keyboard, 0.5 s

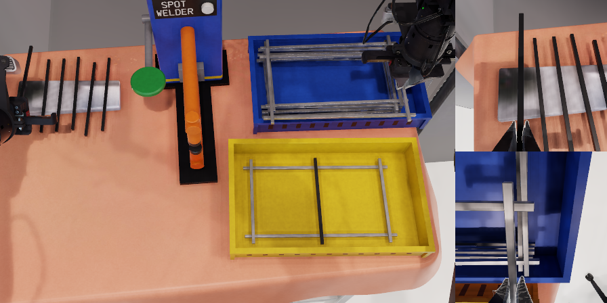R 293 772 474, -1 100 -4, 100 1 3, 5. L -342 798 444, 2 70 71, 100 -1 -2, 5. Camera 868, 0 91 41, 100 -1 0

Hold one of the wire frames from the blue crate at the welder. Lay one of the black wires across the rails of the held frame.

R> a15 r12 s131 q1 x5 L> d70 r63 s91 q2 x5
